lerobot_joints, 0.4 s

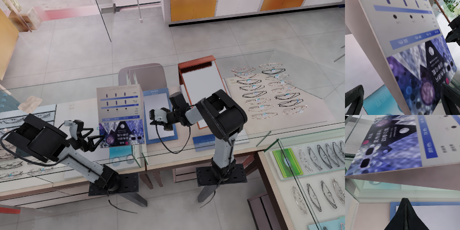R joints 29 103 36 20 -46 -51, 258 52 245, 6 86 -50, 98 5 21, 0. L joints 59 109 48 -65 60 104, 221 314 264, 59 -70 -41, -58 -72 38, 97. Camera -177 -27 1090, 49 -2 -87, -8 -100 -2
{"right_j1.pos": 29.2, "right_j2.pos": 102.9, "right_j3.pos": 36.4, "right_j4.pos": 20.0, "right_j5.pos": -46.4, "right_j6.pos": -51.2, "right_grip.pos": 0, "left_j1.pos": 58.7, "left_j2.pos": 108.6, "left_j3.pos": 48.2, "left_j4.pos": -64.8, "left_j5.pos": 59.7, "left_j6.pos": 104.1, "left_grip.pos": 99}

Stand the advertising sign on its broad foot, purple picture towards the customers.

{"right_j1.pos": 29.0, "right_j2.pos": 102.9, "right_j3.pos": 35.9, "right_j4.pos": 20.1, "right_j5.pos": -46.0, "right_j6.pos": -50.6, "right_grip.pos": 0, "left_j1.pos": 58.7, "left_j2.pos": 108.6, "left_j3.pos": 48.2, "left_j4.pos": -64.7, "left_j5.pos": 59.5, "left_j6.pos": 104.1, "left_grip.pos": 100}
